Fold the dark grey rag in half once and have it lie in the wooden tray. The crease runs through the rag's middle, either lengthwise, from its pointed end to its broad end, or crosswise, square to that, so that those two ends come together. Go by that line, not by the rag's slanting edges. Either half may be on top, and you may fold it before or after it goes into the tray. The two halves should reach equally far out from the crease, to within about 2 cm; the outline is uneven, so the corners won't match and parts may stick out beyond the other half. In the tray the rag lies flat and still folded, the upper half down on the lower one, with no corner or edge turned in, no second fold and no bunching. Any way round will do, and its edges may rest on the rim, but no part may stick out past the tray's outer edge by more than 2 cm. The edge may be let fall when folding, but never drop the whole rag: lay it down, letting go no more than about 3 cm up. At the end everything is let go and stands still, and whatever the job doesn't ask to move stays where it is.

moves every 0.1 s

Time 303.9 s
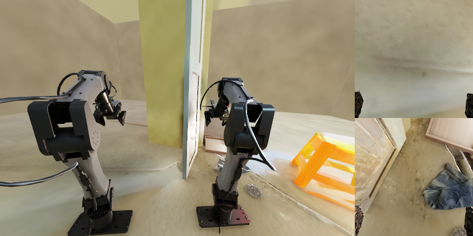C517 R556554402497589546600499509094 L418553389494589546599500511094

R511510500499500501460
R522521500498501502460
R529528500498500503476
R529527502499498503500
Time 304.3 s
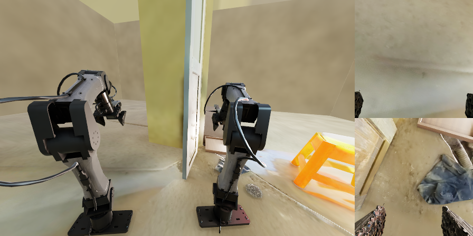C517 R564561401498591541600500504053 L418553389494589546599500511094

R527524504501496504500
R526524505501495504500
R527528506501495504500
R526530507500495504500
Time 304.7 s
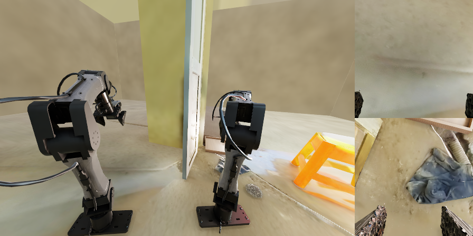C517 R574570400496592538600504502052 L418553389494589546599500511094

R526529506500495504500
R527529507501495505500
R528529506501496505500
R528530505500496505500
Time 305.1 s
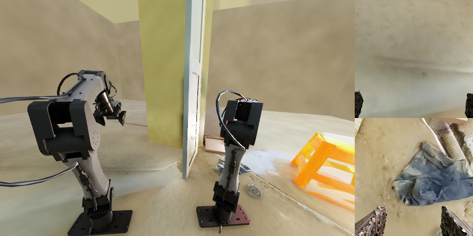C517 R584579401493593536600507501052 L418553389494589546599500511094

R527530505500496505500
R527530504500496505500
R527530503500497505500
R527531503500497505500
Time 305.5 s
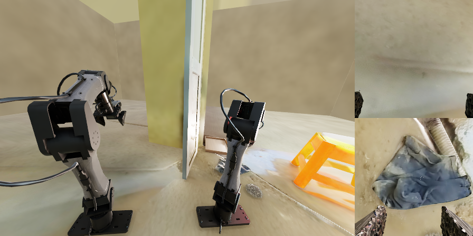C517 R594589401491594533600510501052 L418553389494589546599500511094

R527532503500497505500
R527531503500497505500
R528531503500497505500
R529528504500497505500
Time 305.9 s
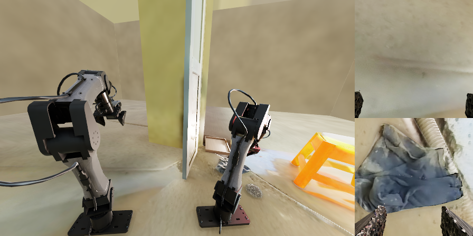C517 R604600400487595530599514499052 L418553389494589546599500511094

R528523506501498504500
R521513507502498503500
R516510506502498503500
R514508505502498503500
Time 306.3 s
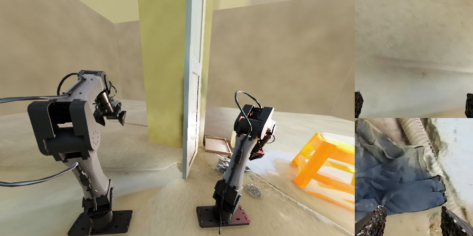C517 R612608401485595528599516499052 L418553389494589546599500511094

R514510504502498504500
R512510502502498504500
R509508502502498504500
R506505503502499504500
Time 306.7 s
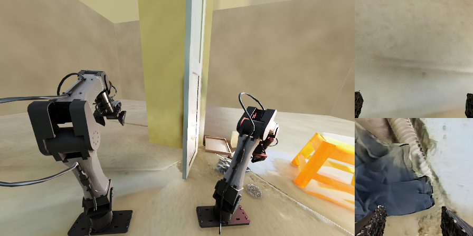C517 R617612401484595527599517499052 L418553389494589546599500511094

R505504504502499504500
R505504504502499504500
R505505503502499504500
R505505503502499504500
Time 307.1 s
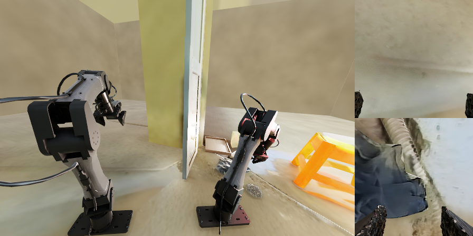C517 R619614401484595527599517499052 L418553389494589546599500511094

R503503503502499504500
R501500503502499504500
R499499503502499504500
R498498502502499504500
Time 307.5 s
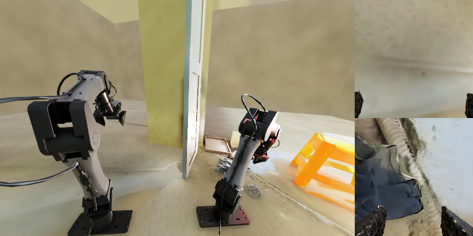C517 R620614402484595527599517499052 L418553389494589546599500511094

R497499502502499504500
R497500501502499504500
R497500501502499504500
R497500501502499504500
R497500501502499504500
R497500501502499504500
R497500501501499504500
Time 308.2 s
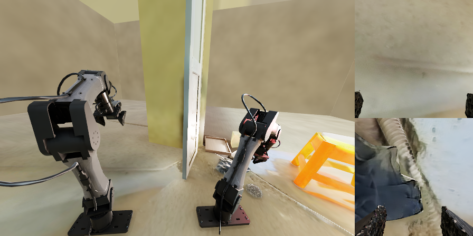C517 R620614402483594528598518500052 L418553389494589546599500511094

R497500501500499503500
R496499500
R495499498
R495499498
R495499498499500503500
R495499498499500503500
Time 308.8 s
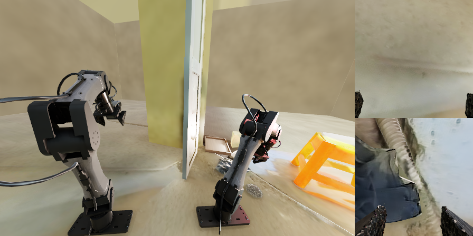C517 R621614403483594529598518501052 L418553389494589546599500511094

R495499498
R494500497498500503500
R495500497498500503500
R495500497
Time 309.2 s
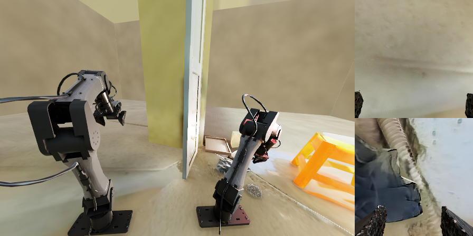C517 R620614403482594529598519501052 L418553389494589546599500511094

R496500498
R496500498
R496500498
R496500498
R496511498
R495520497
R495526497
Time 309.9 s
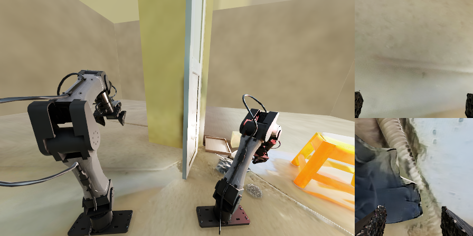C517 R620616402481594528598519500052 L418553389494589546599500511094

R495524497
R497521499
R498518500
R498518500
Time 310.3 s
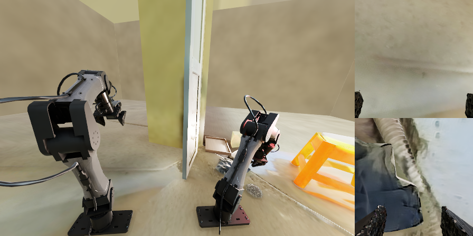C517 R620620402481594528598520500052 L418553389494589546599500511094

R497518499
R496517499
R496516499
R496516499
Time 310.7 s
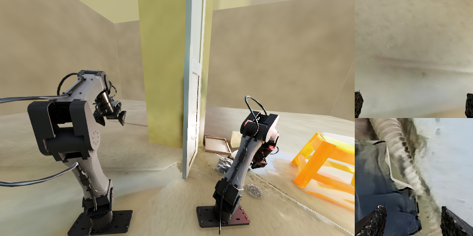C517 R620624402481594528598520500052 L418553389494589546599501511094

R496515500
R496513499
R495510499
R496508499
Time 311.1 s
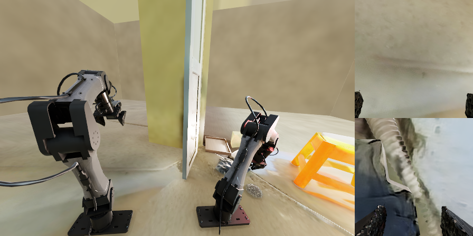C517 R620626402481594528598520500052 L418553389494589546599501511094

R496507499
R495507499
R495507499
R495507499
R496507499
R495507499
R496507499
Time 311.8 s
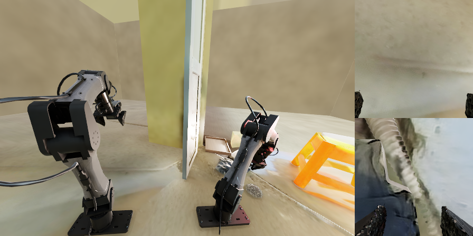C517 R620626402481594528598520500052 L418553389494589546599501511094

R496507499
R496506499
R496506499
R496506499
R496506499
R496507499
R496506499
R496505498
R496505498
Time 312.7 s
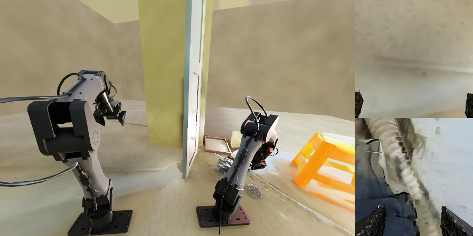C517 R620626402481594529598520501052 L418553389494589546599501511094

R496505497
R496505497499500501460
R497504497499501501460
R501504497498500498466
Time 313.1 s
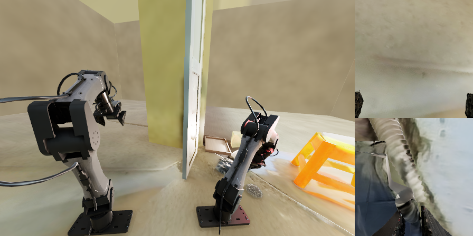C517 R619626403479593531598522501016 L418553389494589546599501511094

R501505495496500498484
R501506494496500498486
R501507494496501499486
R501507494496501499487
R501507494496501499490
R500507494496500499490
R500507494496500499490
R500507495496500499490
R500508495496501499490
R501508495496501499490
R500508495496501499490
R500508495496500499490
R500508495496501499490
R497496497492495496490
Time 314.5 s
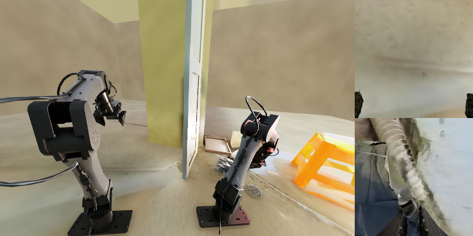C517 R619626402479593531598522501013 L418553389494589546599501511094

R495483499488490493490
R493472503486484489490
R490463505485481488490
R489462506487478487490
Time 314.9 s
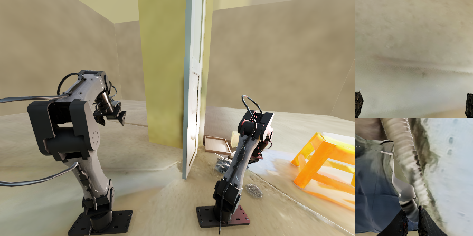C517 R617620407484597521598513514012 L418553389494589546599501511094

R489462504489478487490
R489466504492477486490
R490466506494476485490
R491466509497475484490
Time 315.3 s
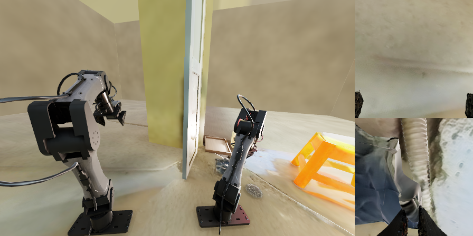C517 R613616411490599512593505535012 L418553389494589546599501511094

R493462512500475483490
R494461514503474483490
R495459517505474482490
R494459520507474482490
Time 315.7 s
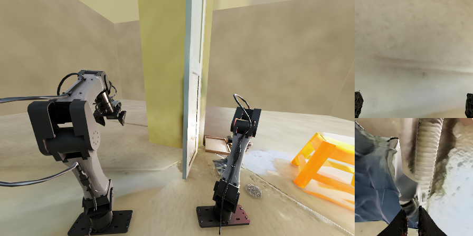C517 R608613416497599510582497557012 L418553389494589546599501511094

R494460524509474482490
R492462527510474483490
R491464528511474484490
R488466529512474485490
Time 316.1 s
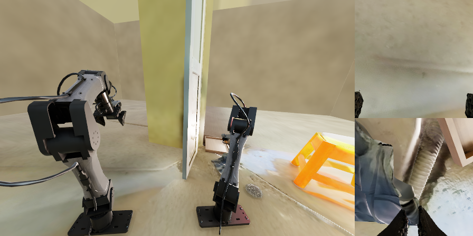C517 R603609423502599516564487576012 L418553389494589546599501511094

R486466530513473486490
R484467530514473487490
R482468531514473488490
R480469533515473490490
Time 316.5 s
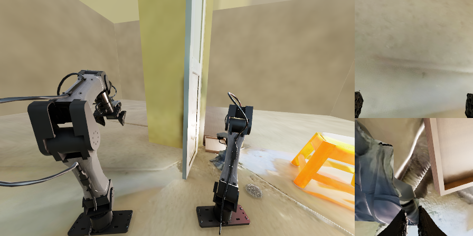C517 R597607431503597524540477589012 L418553389494589546599501511094

R479469536516473491490
R480468540518473492490
R483468545519474492490
R489470551520476493490
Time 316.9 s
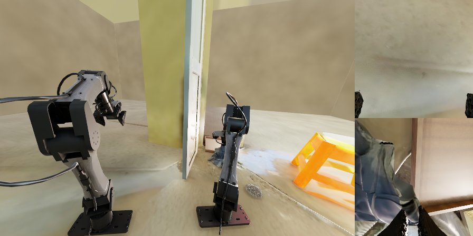C517 R591605440499594534516467593012 L418553389494589546599501511094

R495471558520478494490
R500477552518483495490
R503486551516486496490
R503489550516487496490
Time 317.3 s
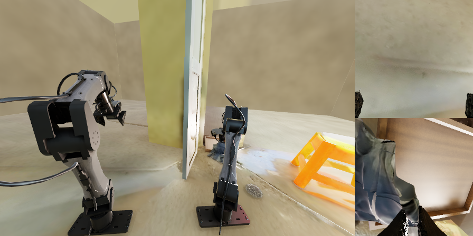C517 R591604453494589545501455589012 L418553389494589546599501511094

R504487547515489496490
R505489549516491496490
R507491551517493497490
R506489546517494497490
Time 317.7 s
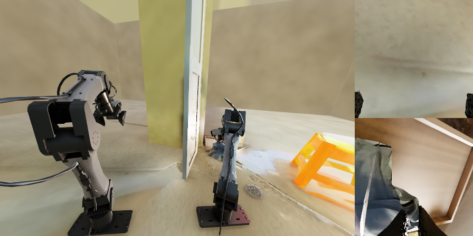C517 R592607464491585552494448585012 L418553389494589546599501511094

R507491548518495496490
R508490550519495496490
R508485546518496496490
R509484549520496496490
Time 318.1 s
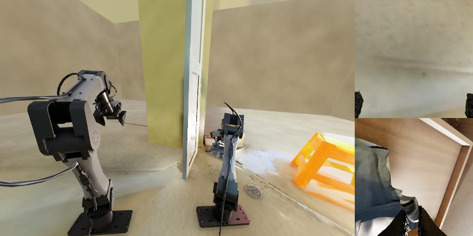C517 R594612473489580559491440580011 L418553389494589546599501511094

R509481551522496496490
R508478546520496495490
R508478544520497495490
R507477540519497496490
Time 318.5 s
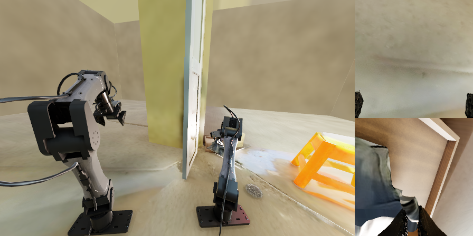C517 R596614483489573568488431572011 L418553389494589546599501511094

R507476540519497496490
R505476533516498496490
R504477529515499497490
R504476526514499497490
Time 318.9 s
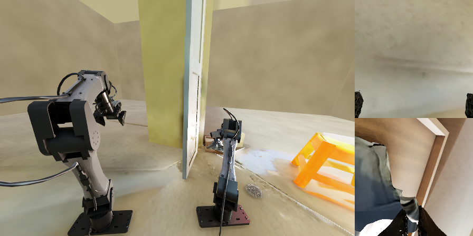C517 R598614488488568573486426566011 L418553389494589546599501511094

R504475527514499497490
R504476525513499498490
R503477524513500498490
R503478523512500498490
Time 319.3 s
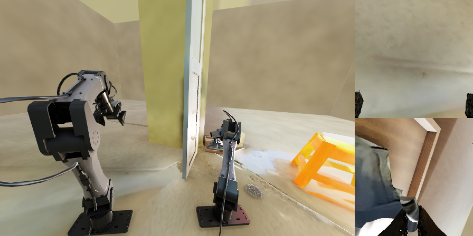C517 R598614493488563577485422561011 L418553389494589546599501511094

R504478522512500498490
R503477521511500499490
R502477517510501499490
R502476515509501499490
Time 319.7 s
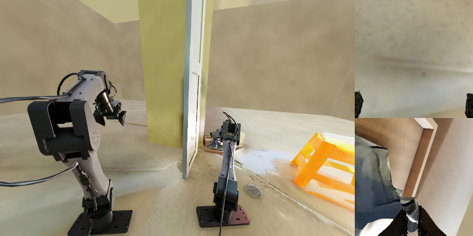C517 R599614495487561578484421559011 L418553389494589546599501511094

R501476513509501499490
R501477513508501499490
R501477512508501499490
R501478512507501500490
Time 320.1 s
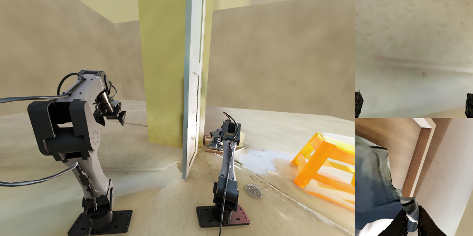C517 R599614495487560579483420558011 L418553389494589546599501511094

R501478512507501500490
R501478512507501499490
R501480510507501500490
R501481510507501500490
R501481510507502500490
R501481510506502500490
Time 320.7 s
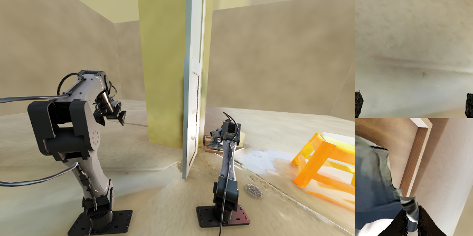C517 R599613496487559580483420557011 L418553389494589546599501511094

R501482510506502500490
R501482509506502500490
R501482509506502500490
R501482509506502500490
R501482509506502500490
R501482509506502500490
R501483509506501499490
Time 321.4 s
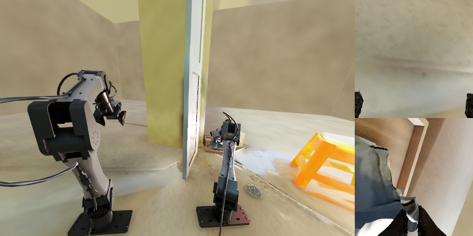C517 R599612497487558580484419556011 L418553389494589546599501511094

R500485507505501499490
R500487506503500499490
R500489504
R500489504
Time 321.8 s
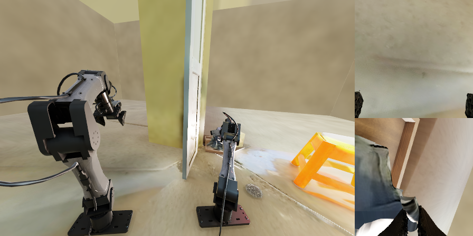C517 R600610498488556582484417554011 L418553389494589546599501511094

R499494502
R499496502
R499496501
R499496501
R495491492502500498490
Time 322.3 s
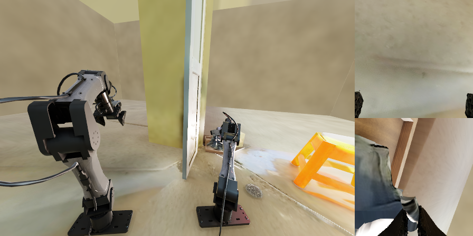C517 R600609498488555583484417553011 L418553389494589546599501511094

R493485483503500497490
R489477473504500496490
R490455473507499494490
R489450470508498494490
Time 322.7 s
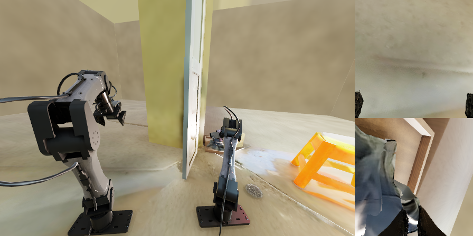C517 R596612489488557582484418555011 L418553389494589546599501511094

R490453470510497494490
R490458468510496494490
R490461467511494494490
R491464466510494495490
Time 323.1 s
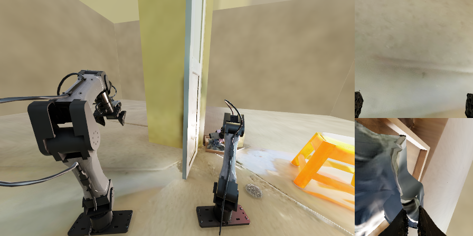C517 R591608479486554583483416551011 L418553389494589546599501511094

R496468464510494496490
R502473462509495498490
R506477461508495498490
R506485462506495499490
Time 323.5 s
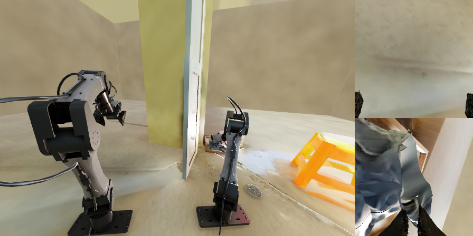C517 R591606467483549586483413546011 L418553389494589546599501511094

R504493462505495500490
R502503464503496500490
R500508467502496501490
R496505476501496500490
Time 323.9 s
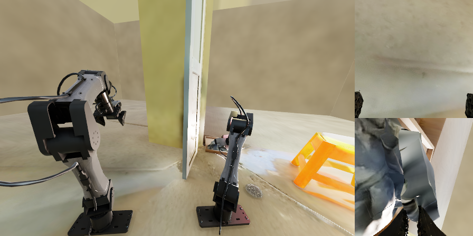C517 R595609458482546587486412544011 L418553389494589546599501511094

R495504480501496500490
R495503482501496500490
R496505481501496500490
R495502484501496500490
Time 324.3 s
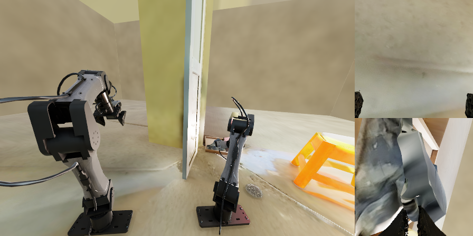C517 R595612454482545587486411543011 L418553389494589546599501511094

R495503484500496500490
R495504485500496501490
R495506483499496501490
R495507483498497502490
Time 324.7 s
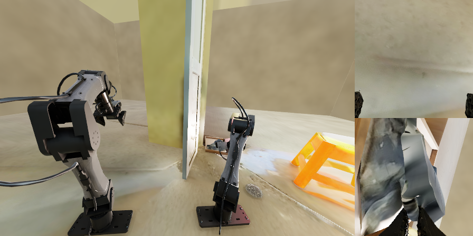C517 R595612453482543588485410541011 L418553389494589546599501511094

R495509483498497502490
R495510483498497502490
R495509484498497502490
R495508485497497502490
